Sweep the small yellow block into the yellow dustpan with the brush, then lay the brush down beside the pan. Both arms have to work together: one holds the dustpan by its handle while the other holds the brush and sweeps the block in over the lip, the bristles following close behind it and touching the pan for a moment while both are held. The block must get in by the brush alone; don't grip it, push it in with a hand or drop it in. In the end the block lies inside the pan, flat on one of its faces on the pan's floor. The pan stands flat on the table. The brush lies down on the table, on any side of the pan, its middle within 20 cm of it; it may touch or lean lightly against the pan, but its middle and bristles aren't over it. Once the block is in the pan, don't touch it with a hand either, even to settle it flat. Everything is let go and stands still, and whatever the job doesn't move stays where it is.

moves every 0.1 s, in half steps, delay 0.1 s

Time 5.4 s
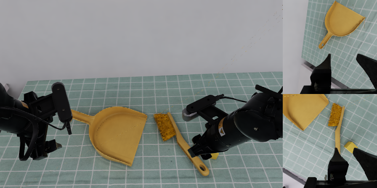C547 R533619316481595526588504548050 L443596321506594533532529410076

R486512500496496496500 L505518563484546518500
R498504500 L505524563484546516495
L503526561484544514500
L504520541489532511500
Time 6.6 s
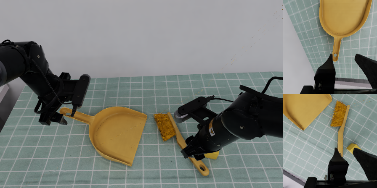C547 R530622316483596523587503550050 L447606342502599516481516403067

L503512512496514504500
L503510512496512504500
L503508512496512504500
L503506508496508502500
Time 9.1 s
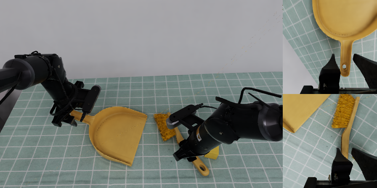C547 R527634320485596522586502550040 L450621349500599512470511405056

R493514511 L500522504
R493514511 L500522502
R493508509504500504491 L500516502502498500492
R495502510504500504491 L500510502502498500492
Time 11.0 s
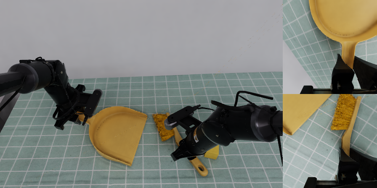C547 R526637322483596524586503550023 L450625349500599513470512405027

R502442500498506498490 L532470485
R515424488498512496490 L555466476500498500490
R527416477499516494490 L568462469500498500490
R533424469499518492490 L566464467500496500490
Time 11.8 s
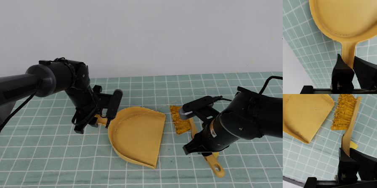C547 R535621315491597524593500536023 L467620342500599513475513404027

R573488439497518490490 L570488465500496502490
R571488439497518490490 L570488467502496502490
R573488439497518490490 L566496469502496500490
R573488439497518490490 L560506468500496500490
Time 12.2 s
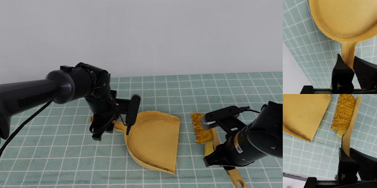C547 R546620306498597523597496525023 L478620337499599513477512403027

R573490441497518490490 L555512472500496500490
R564510449497516488490 L544516481
R555526458497516488490 L534516488
R544532467497514490490 L523514494
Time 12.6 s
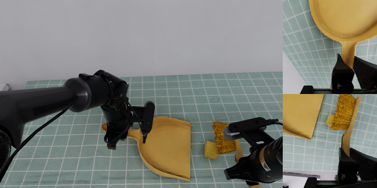C547 R557620297504598521599492515023 L486623333498599512480511403027

R533528475499510494490 L519510496
R520518486500506496490 L514506498
R509516495 L510502499502502500514
R504516500 L506500501502504500506
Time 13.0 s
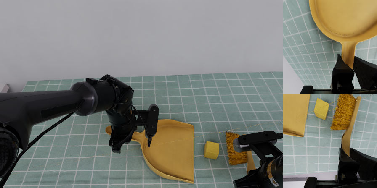C547 R562625293509598519599489508023 L488625332498599512481512402027

R502518500 L504498500
R502520500 L504500500
R502520498
R502520498
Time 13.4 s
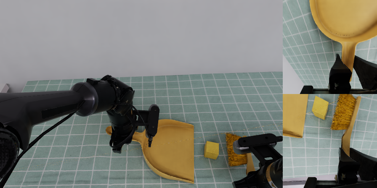C547 R563628293509598520599489507023 L488625332498599513481512403032

R502520498
R502514500
R502508500
hold
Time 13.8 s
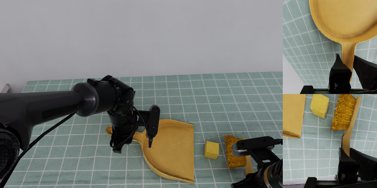C547 R563630293509598520599489507023 L489624332498599513480512403032

hold
R502502498
hold
hold
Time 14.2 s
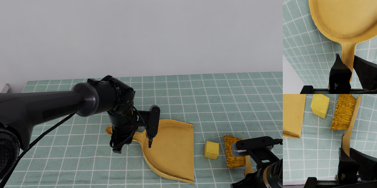C547 R563630293509598520599489508023 L489625332498599513480512403032

hold
hold
R490500501 L500498500500500500467
R475500503 L500498500500500500467
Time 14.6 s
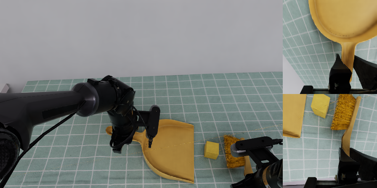C547 R562631293510598520599489508023 L489625332498599513480512403032

R455498509 L500498500500500502474
R440496514 L500498500502500504474
R432492515 L500498500502500504474
R428490514
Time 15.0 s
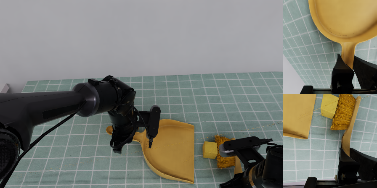C547 R555631294510598520599489509023 L489624332497599514479513403027

R428490514
R432492513
R449492509
R459500506
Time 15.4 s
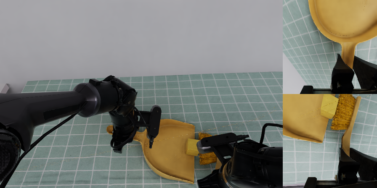C547 R544631296510597520599488510023 L489624332497599514479513403027

R467506505
R469508505
R471506505
R479502504
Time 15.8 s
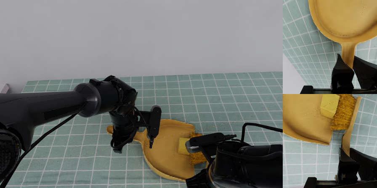C547 R538632297510597520599487510023 L489624332496599514479513403027

R482502502
R484504500
R482506502
R482508502
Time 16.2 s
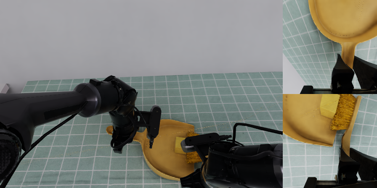C547 R536633298510597520599488507023 L489624332496599514479513403027

R484506502
R488504501
R490500501
R492498501
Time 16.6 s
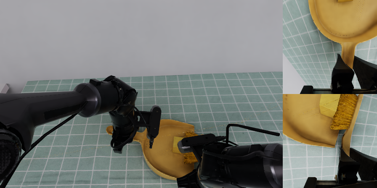C547 R535634298511597520599488507023 L489624332496599514479513403027

R494498501
R494498501
R494498501
R494498499
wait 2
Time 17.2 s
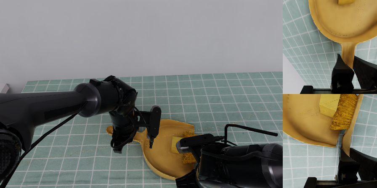C547 R534634298511597520599487508023 L489624332496599514479513403027

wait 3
R500504500
R500508500
R500508500
R500506500
R502506500
R502506500
R502506500
R502506500
R502506500
R502506498
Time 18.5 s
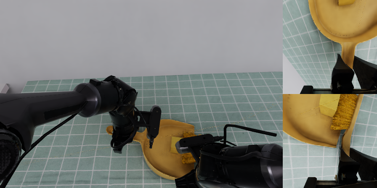C547 R533634298511597520599488508023 L489624332496599514479513403027

R502504498
R504502498
R504502498
R504502498
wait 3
R525488497
R545474493
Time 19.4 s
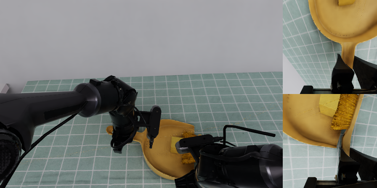C547 R533635298510597520599488508023 L489624332496599514479513403027

R563476499503512506490
R567482509508526515490
R543486513508524515490
R511492531512524517490
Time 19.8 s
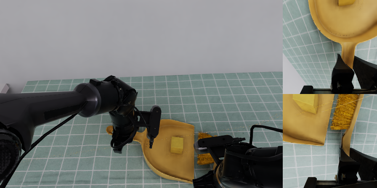C547 R543634296511598519599488504023 L489624332496599514479513403027

R489492547512522517490
R484494553512522517490
R487494545510518515490
R486494541509516513490
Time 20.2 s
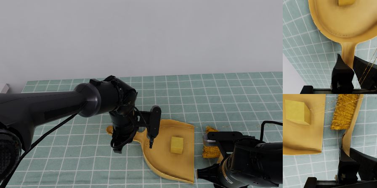C547 R546634300507597522600494492023 L489624332496599514479513403027

R484492538509514511490
R484492536509512511490
R484492535509510511490
R487496527507508509490
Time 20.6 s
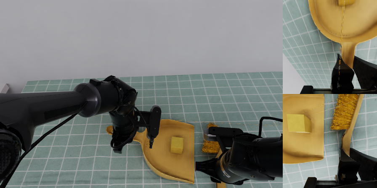C547 R546635304505597524599499485023 L489624332496599514479513403027

R488500521505506507490
R488502519506504505490
R490498517506504505490
R488494515506502505490
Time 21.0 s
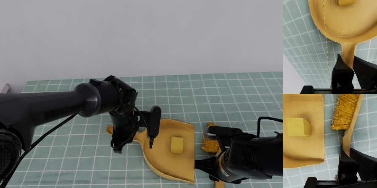C547 R546637305505597525598500483023 L489624332496599514479513403027

R488494515506502505490
R488494515504502504490
R489492513503502506490
R489492513504502504490
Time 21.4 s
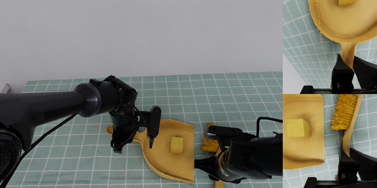C547 R546637306505597525598500482023 L489624332496599514479513403027

R491494511504502504490
R493494509
R497494506
R500496502
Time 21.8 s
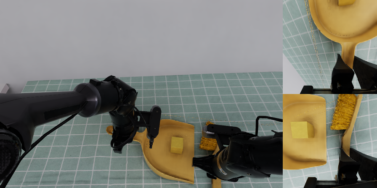C547 R544637307503596526598502482023 L489624332496599514479513403027

hold
hold
hold
R502498500500500500528 L500500500500500500534
R502498500500500500528 L500500500500500500534
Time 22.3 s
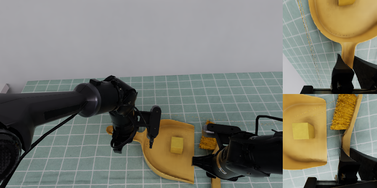C547 R544636307503596527598502481025 L489624332496599514479513403030

R500498500500500500523 L500500500500500500527
R500498500500500500505 L500500500500498500507
hold
hold
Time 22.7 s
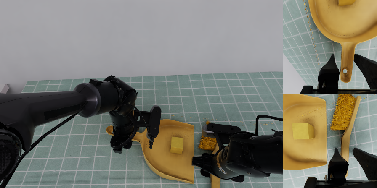C547 R544636307503596527598503481049 L489624332496599514479513403059

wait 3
R499482494500500500511 L500482496500500500511
R499464490500500500511 L499462494500500500511
R498434478498500500506 L499428488500500500505
R497414470 L500402482
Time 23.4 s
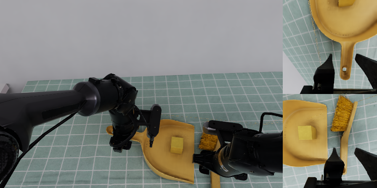C547 R544632307502596528598504481059 L489622331496599514480513403069

R498414466 L500402480
R498424466 L498412480
R501456474 L500448484
R502482482 L502474486
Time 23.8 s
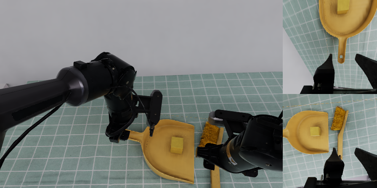C547 R543618304501596528598505480060 L488607330495599516480514403069

R501498488 L503492490
R501502490 L503494492
R499502492 L503494492
R499502494 L503494494
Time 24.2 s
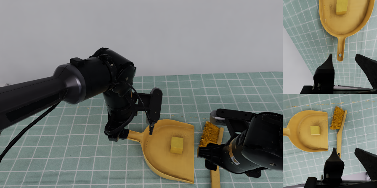C547 R543617303502596527598504481060 L488606329495599515480514403069

L503496494
L502498496
hold
hold
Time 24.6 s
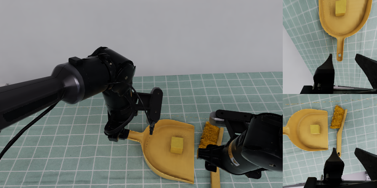C547 R543617302502596527598503481060 L489605329496599515480514403069

hold
hold
hold
hold
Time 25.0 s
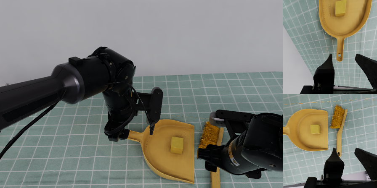C547 R543617302502596527598503481060 L489605329496599515480514403069

hold
hold
hold
hold
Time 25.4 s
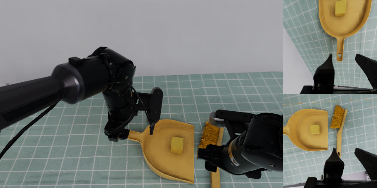C547 R543617302502596527598503481060 L489605329496599515480514403069

hold
hold
hold
hold
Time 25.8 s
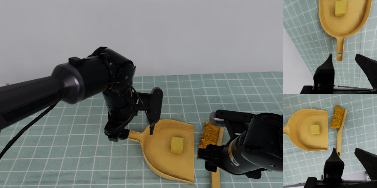C547 R543617302502596527598503481060 L489605329496599515480514403069

done
